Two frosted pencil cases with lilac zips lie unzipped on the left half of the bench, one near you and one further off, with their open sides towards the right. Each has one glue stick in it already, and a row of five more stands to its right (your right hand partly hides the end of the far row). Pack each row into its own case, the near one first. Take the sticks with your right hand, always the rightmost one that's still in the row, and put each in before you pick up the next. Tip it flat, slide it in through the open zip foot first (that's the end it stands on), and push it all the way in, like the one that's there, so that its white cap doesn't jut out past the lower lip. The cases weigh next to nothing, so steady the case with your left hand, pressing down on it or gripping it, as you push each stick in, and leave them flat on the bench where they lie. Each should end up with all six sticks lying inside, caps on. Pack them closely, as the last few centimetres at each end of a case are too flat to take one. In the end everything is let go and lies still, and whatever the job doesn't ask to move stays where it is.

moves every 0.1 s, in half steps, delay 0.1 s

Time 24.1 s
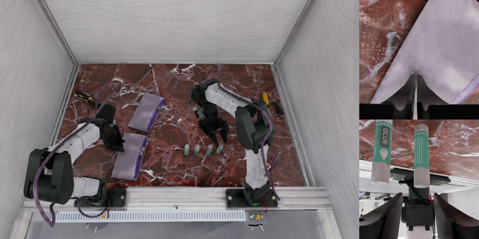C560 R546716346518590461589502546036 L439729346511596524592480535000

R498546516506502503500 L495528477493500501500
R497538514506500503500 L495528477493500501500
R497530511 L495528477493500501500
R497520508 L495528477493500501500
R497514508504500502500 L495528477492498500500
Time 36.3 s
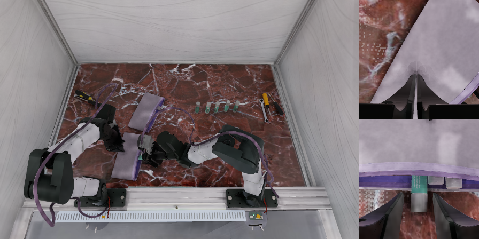C560 R461732338412546510514504599035 L439729346511596525592480535000

R542462510510502507500 L495528477493500501500
R536466512510502507500 L495528477493500501500
R529468514508504506500 L495528477492498500500
R502482517506506503472 L495528477492498500500
R482496519503508500472 L495528477492498500500
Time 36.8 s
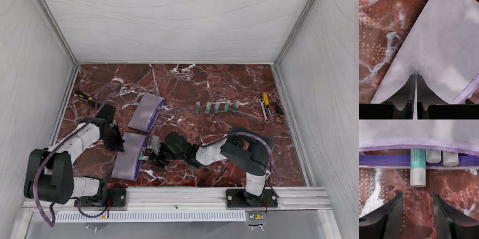C560 R469731338412546511515504599030 L439729346511596525592480535000

R468504519501508499482 L495528477493500501500
R460508521502506496500 L495528477493500501500
R448500521501506499500 L495528477493500501500
R444488522503506500500 L495528477492500500500
R451490521503506500500 L495528477492498500500
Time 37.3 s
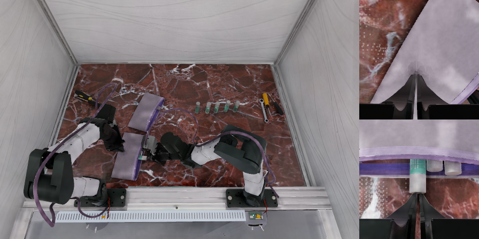C560 R464733338412547511515504599003 L439729346511596525592480535000

R457490521504506499500 L495528477492498500500
R467490520503506497500 L495528477492498500500
R474490519503506497500 L495528477493500501500
R509484519500510494500 L495528477493500501500
R542480518499514490500 L495528477492500500500
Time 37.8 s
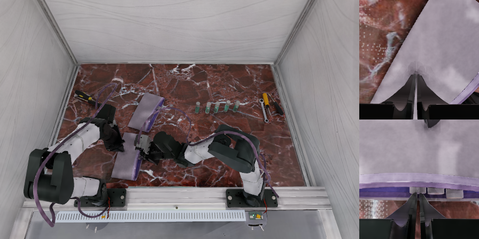C560 R458733339412546511515504599003 L439729346511596525592480535000

R563480515489518477500 L495528477492498500500
R578478509483522464500 L495528477492498500500
R577464512479526457500 L495528477492498500500
R583458512476528451500 L495528477493500501500
R582448511472528450500 L495528477493500501500
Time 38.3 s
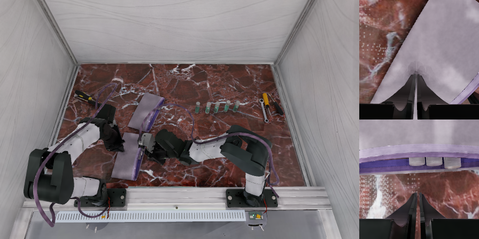C560 R467731338421560511522510597003 L439729346511596525592480535000

R587442508470528448500 L495528477493500501500
R596442506468526445500 L495528477492498500500
R606446499465524442500 L495528477492498500500
R613446495463522441534 L495528477492500500500
R619444489463520441534 L495528477493500501500
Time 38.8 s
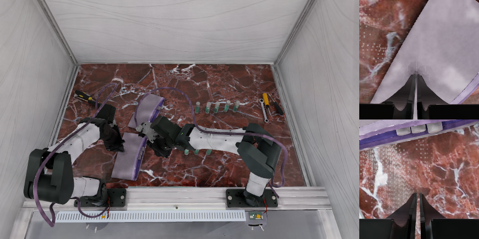C560 R478722339440580508537519591008 L439729346511596525592480535000

R622440487462516442524 L495528477493500501500
R626442485459514439500 L495528477492498500500
R632440485458512438500 L495528477492498500500
R638438483455510435500 L495528477492498500500
R643430483455510435500 L495528477492500500500
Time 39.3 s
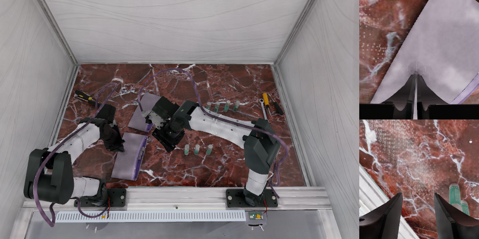C560 R493711342464593497553523582037 L439729346511596525592480535000

R643422486454508436500 L495528477493500501500
R632436497459512442500 L495528477493500501500
R620454508465514445500 L495528477492498500500
R613492509472522450500 L495528477492498500500
R604518511477526453500 L495528477492498500500
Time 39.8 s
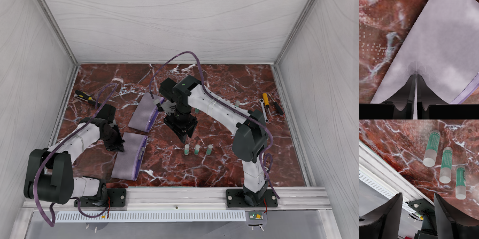C560 R509702347486597481568523570037 L439729346511596525592480535000

R606534504482530454500 L495528477493500501500
R602540497482530454500 L495528477493500501500
R585532491484522460500 L495528477493500501500
R571526488485518464500 L495528477492500500500
R566520485487514468500 L495528477492498500500
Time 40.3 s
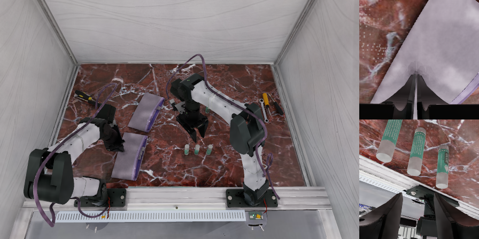C560 R522709349500597474582515556037 L439729346511596525592480535000

R563516482485514470500 L495528477492498500500
R563514485485512470500 L495528477492498500500
R556510483485510473500 L495528477493500501500
R550506480485506476500 L495528477493500501500
R547504477485504476500 L495528477493500501500
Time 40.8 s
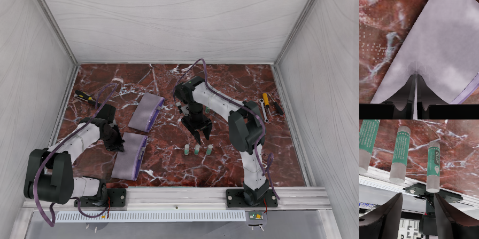C560 R527714349507595470587509549037 L439729346511596525592480535000

R545502477485504478500 L495528477492500500500
R545502477484504477500 L495528477492498500500
R545500477485504478500 L495528477492498500500
R542496480486502480500 L495528477492498500500
R537490481488500481500 L495528477493500501500
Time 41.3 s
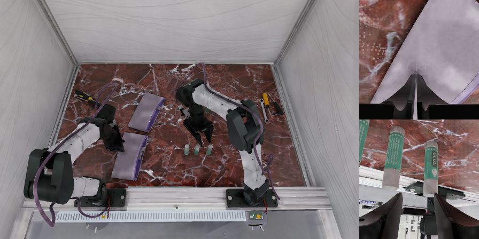C560 R529717347510594466588507546037 L439729346511596525592480535000

R534486484489500483500 L495528477493500501500
R534486484489500483500 L495528477492500500500
R534486484489500483500 L495528477492498500500
R534486484489500483500 L495528477492498500500
R533484483491500484500 L495528477493498501500
R527484482490500487500 L495528477493500501500
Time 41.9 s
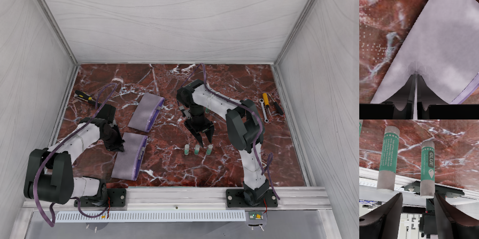C560 R531718347512593466589505546037 L439729346511596525592480535000

R520484484490498490500 L495528477493500501500
R513488485492498494500 L495528477492500500500
R507492490494500497500 L495528477492500500500
R502496496 L495528477492498500500
L495528477492498500500
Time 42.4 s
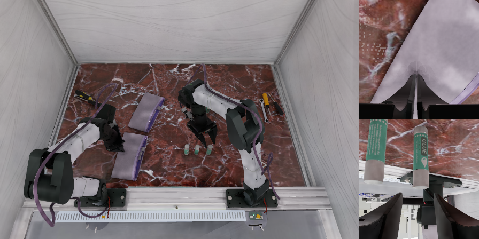C560 R534716345518591462589502546037 L439729346511596525592480535000

L495528477492498500500
R497502503 L495528477493500501500
L495528477493500501500
R497502503 L495528477493500501500
R497502503 L495528477492498500500
R496502501 L495528477492498500500
R496500501 L495528477492500500500
R496500501 L495528477493500501500
R496518507503500503500 L495528477493500501500
R495534510506500503500 L495528477492498500500
R497542508 L495528477492498500500
R500546506 L495528477492498500500
R501538504500500500500 L495528477493500501500
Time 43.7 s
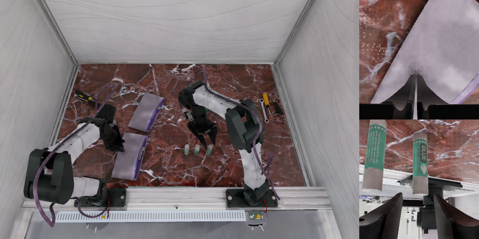C560 R534719345517591462589502546037 L439729346511596525592480535000

R501530504 L495528477493500501500
R501522501 L495528477492500500500
R501514499 L495528477492500500500
R501508499500500500473 L495528477492498500500
R500506500500500500473 L495528477493498501500
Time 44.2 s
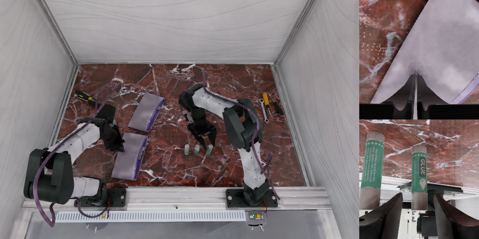C560 R534723345517591462589502545033 L439729346511596525592480535000

R501502499499500499481 L495528477492498500500
R503500497499500499492 L495528477492500500500
R506486495497498497492 L495528477493500501500
R506472492496498498492 L495528477492500500500
R504456496 L495528477492498500500
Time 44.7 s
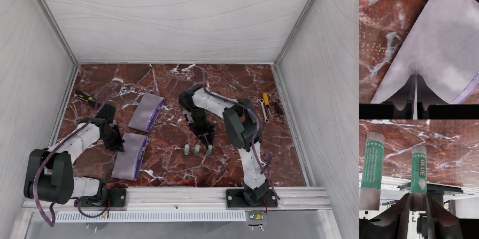C560 R534723345517591462589502545018 L439729346511596525592480535000

R500442500499498501490 L495528477492498500500
R496440498510492510490 L495528477492498500500
R496446493518486519490 L495528477493500501500
R490450471522482529490 L495528477493500501500
R483450456527478538490 L495528477492500500500
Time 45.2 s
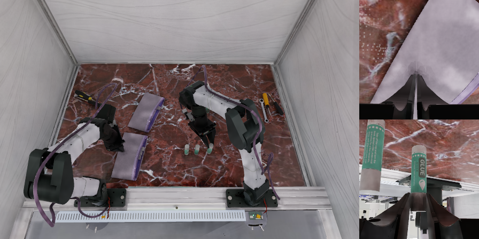C560 R535717345516591463588503547018 L439729346511596525592480535000

R456460445528474545490 L495528477492498500500
R435470440528472550490 L495528477492498500500
R412480454528474553490 L495528477493498501500
R398484467528476556490 L495528477493500501500
R386486492532478558490 L495528477492500500500
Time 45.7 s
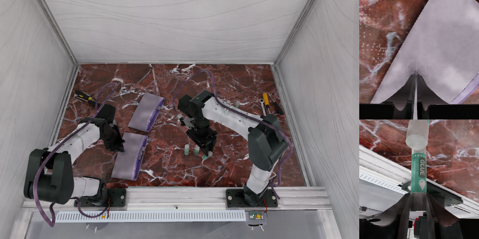C560 R529712334500598478578514561018 L439729346511596525592480535000

R380488506535480558490 L495528477493500501500
R381488522538480558490 L495528477492500500500
R382486529539482559490 L495528477492498500500
R384482535541482561490 L495528477492498500500
R386480534544482561490 L495528477492498500500
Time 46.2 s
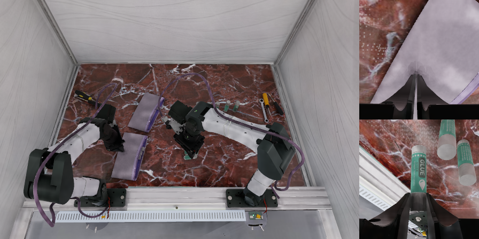C560 R512713333477597493565521573018 L439729346511596525592480535000

R389478528545480562490 L495528477493500501500
R389478522546478564490 L495528477492500500500
R388480515548476565490 L495528477493500501500
R385478512548474568490 L495528477492498500500
R378480508548472568490 L495528477492498500500
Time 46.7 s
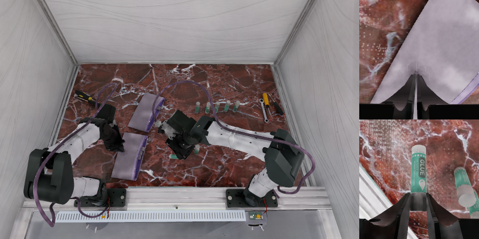C560 R500718334454589506551521584018 L439729346511596525592480535000

R372478508546470569490 L495528477492498500500
R374472506546470572490 L495528477492500500500
R377466506546470575490 L495528477493500501500
R387472500546470575490 L495528477493500501500
R395474497545470573490 L495528477492498500500
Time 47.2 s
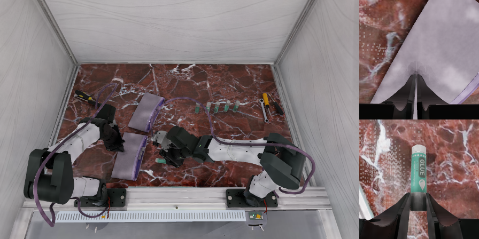C560 R487725332432572512532515593018 L439729346511596525592480535000

R412466497536476562490 L495528477492498500500
R428462499528480550490 L495528477492498500500
R446462498522486537490 L495528477493500501500
R458468496518488530490 L495528477493500501500
R465474492515488524490 L495528477492500500500
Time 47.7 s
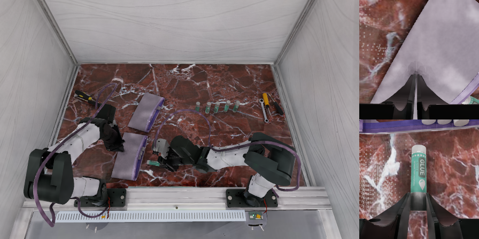C560 R480729331419557513521509597018 L439729346511596525592480535000

R471476492512490522490 L495528477492500500500
R472478491509490519490 L495528477492498500500
R476484489508490517490 L495528477492498500500
R478488488507490516490 L495528477492498500500
R482490487508490514490 L495528477492500500500
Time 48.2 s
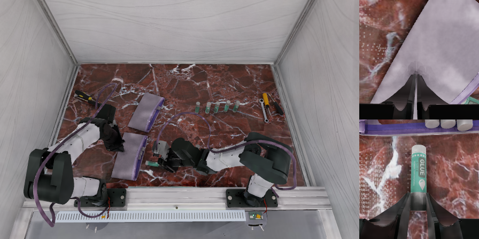C560 R479730330416553513519506598018 L439729346511596525592480535000

R483488488507492513490 L495528477492500500500
R485488487505492511490 L495528477492500500500
R483488488504492510490 L495528477492498500500
R485486490504492510490 L495528477492498500500
R486486488504494507490 L495528477492498500500
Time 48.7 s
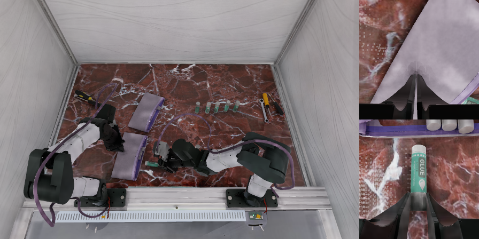C560 R478731330415551512518506598018 L439729346511596525592480535000

R486486488504494507490 L495528477492500500500
R488486490504494507490 L495528477493500501500
R490488495504496507490 L495528477490500501500
R491488503504498507490 L495528477492498500500
R490488504503500506490 L495528477492498500500
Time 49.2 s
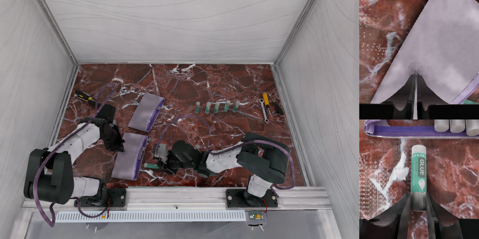C560 R477731328414550510515505599018 L439729346511596525592480535000

R491488505 L495528477492498500500
R493490504 L495528477492500500500
R496490504 L495528477493500501500
R496492504 L495528477492500500500
R497494503 L495528477490498501500
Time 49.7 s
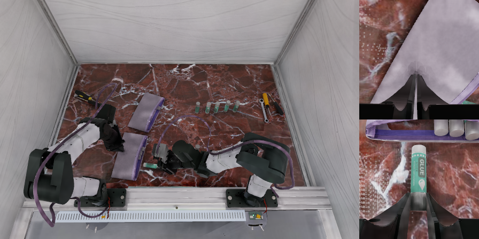C560 R477730328413549510514505599018 L439729346511596525592480535000

R497494503 L495528477492498500500
R497494503 L495528477492498500500
R497494503 L495528477493500501500
R497494503 L495528477491500503500
R497494503 L495528477490500501500
R497494503 L495528477492500500500
R497494503 L495528477493500501500
R497494503 L495528477492498500500
R497494503 L495528477492498500500
R498466532504510504490 L495528477492498500500
R497438561508520506490 L495528477492500500500
R494430552508516509490 L495528477493500501500
R495434532507510510490 L495528477491500503500
R500480503503502503490 L495528477492498500500
R503520486497496497490 L495528477492498500500
R505530487497498494490 L495528477492500500500
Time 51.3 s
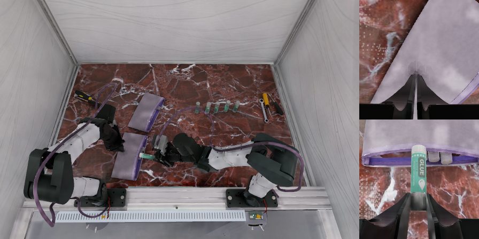C560 R474718334410541516518501598018 L439729346511596525592480535000

R506538483496496493490 L495528477492500500500
R508544479496496493490 L495528477491500503500
R509546478495494491490 L495528477492498500500
R511546476495494491490 L495528477492498500500
R513542479495496491490 L495528477490500501500
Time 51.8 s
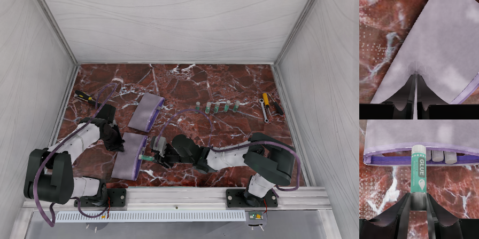C560 R473720333410542515517502598018 L439729346511596525592480535000

R515542478495496491490 L495528477490500501500
R516544476495496491490 L495528477492500500500
R519550476493494490490 L495528477492498500500
R521550475493496490490 L495528477492498500500
R519546479493496490490 L495528477492498500500
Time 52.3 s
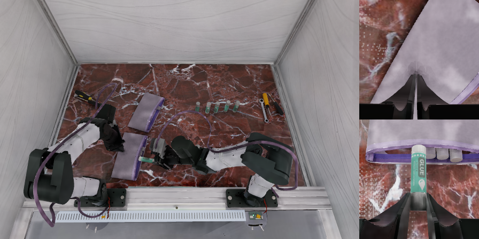C560 R473722331411543513516502599018 L439729346511596525592480535000

R518540481495496491490 L495528477490500501500
R516534485496498493490 L495528477491500503500
R516534485496498493490 L495528477493500501500
R516534485496498493490 L495528477492498500500
R516534485495498491490 L495528477492500500500
R516532488496498493490 L495528477492500500500
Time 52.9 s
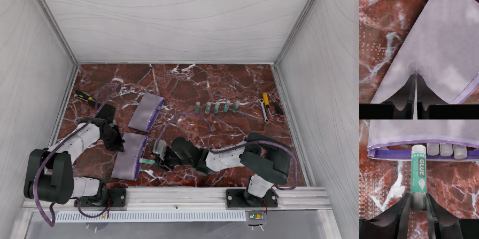C560 R474724330411544512515503599018 L439729346511596525592480535000

R509520492496498496490 L495528477492500500500
R506508495 L495528477492498500500
L495528477492498500500
L495528477490500501500
L495528477490500501500
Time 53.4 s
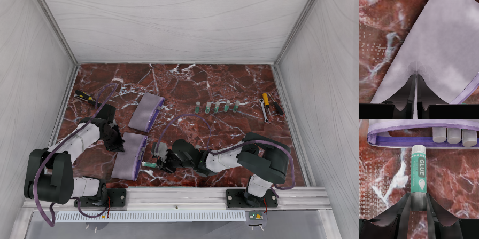C560 R475728329412547510514504599018 L439729346511596525592480535000

L495528477492500500500
L495528477492498500500
L495528477490498501500
L495528477490498501500
L495528477493500501500
L495528477493500501500
L495528477492500500500
R483484516506506503490 L495528477490500501500
R465472530510512507490 L495528477492500500500
R452480531508512509490 L495528477492498500500
R437490529508508509490 L495528477490498501500
R434500529505506506490 L495528477490498501500
R437504529504506504490 L495528477492500500500
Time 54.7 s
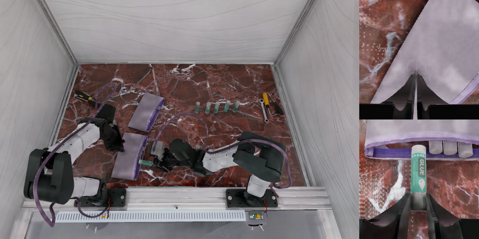C560 R471728330412545512516504599018 L439729346511596525592480535000

R437494532505506506490 L495528477493500501500
R435484534507506507490 L495528477491500503500
R440484529505504506490 L495528477490498501500
R447486523505504506490 L495528477492498500500
R457490516504502504490 L495528477492500500500
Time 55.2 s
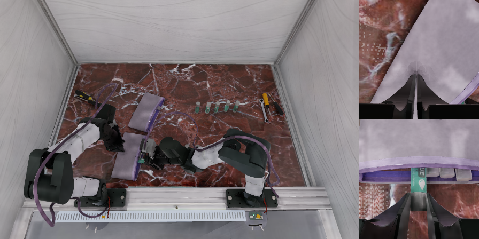C560 R462729334411544513516503599018 L439729346511596525592480535000

R467496509 L495528477491500503500
R480482508501500507518 L495528477490500501500
R491466508501498510518 L495528477492498500500
R504468510501500510515 L495528477492500500500
R515472508503502509500 L495528477490500501500
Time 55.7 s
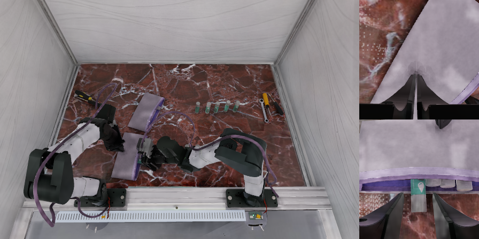C560 R460729334410543513515504599034 L439729346511596525592480535000

R531478504501502507500 L495528477490500501500
R541486500503502506500 L495528477490498501500
R537488501501504504500 L495528477492498500500
R528490504501504504500 L495528477492498500500
R501500510503506500472 L495528477491500503500
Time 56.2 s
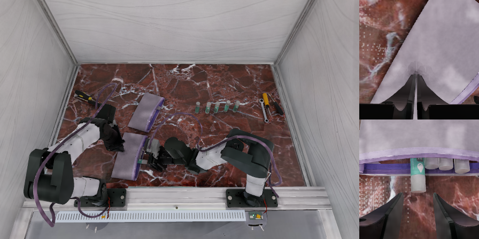C560 R467729333410542513516504599035 L439729346511596525592480535000

R483512514503506497472 L495528477491500503500
R468518513503504494481 L495528477493500501500
R459524514500504492500 L495528477492500500500
R447514514503502494500 L495528477492500500500
R444504514503502494500 L495528477490500501500
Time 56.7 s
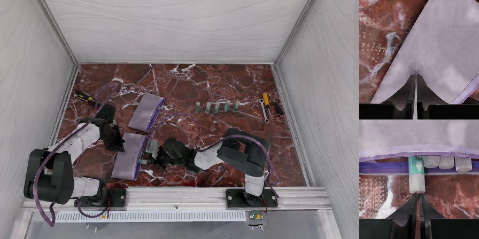C560 R465731334411543513516504599003 L439729346511596525592480535000

R450502514 L495528477490498501500
R457504516503504494500 L495528477492498500500
R468508513503504494500 L495528477492498500500
R479512509502504493500 L495528477493500501500
R508502512499508493500 L495528477490500501500
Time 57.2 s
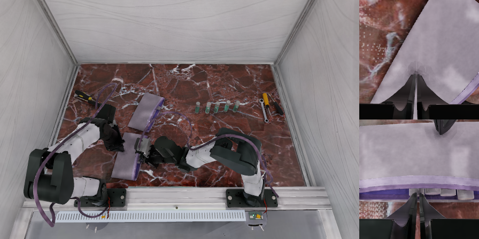C560 R457730335410542513516504599003 L439729346511596525592480535000

R535492514497512491500 L495528477490500501500
R553488513488518481500 L495528477492500500500
R568484508478524471500 L495528477492498500500
R566472512471532467500 L495528477490498501500
R569474512466534461500 L495528477490498501500
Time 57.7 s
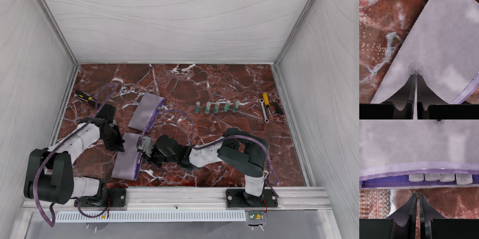C560 R463729334414549514520509598003 L439729346511596525592480535000

R565472510463534458500 L495528477493500501500
R559466510462534459500 L495528477490500501500
R563466506462532459500 L495528477490500501500
R569470503462530459500 L495528477492500500500
R575472501462530459534 L495528477492498500500
